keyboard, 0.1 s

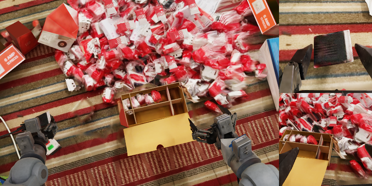R 196 1100 232, -35 58 73, 91 1 42, 101. L -340 1272 238, -9 74 67, 97 -8 22, 66. Camera 1328, 0 97 26, 100 0 0

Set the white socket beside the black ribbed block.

L> d2 r13 s1
